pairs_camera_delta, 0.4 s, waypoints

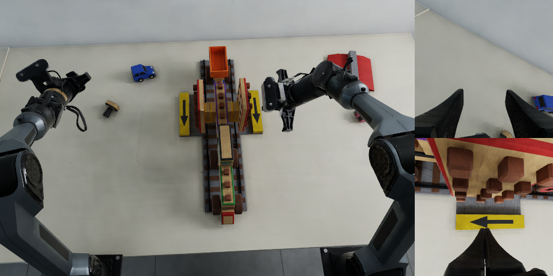R 166 -84 860, -46 21 86, -4 -98 21, 0. L -389 -154 860, -17 -45 88, 88 -47 -7, 57. Camera 827, 0 -43 -90

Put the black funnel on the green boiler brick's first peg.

R: position x=+0 y=+0 z=+0 rotation rx=+0.0 ry=+0.3 rz=+0.2 | L: position x=+18 y=-6 z=-5 rotation rx=+5.0 ry=-1.4 rz=+21.2 grip=+1
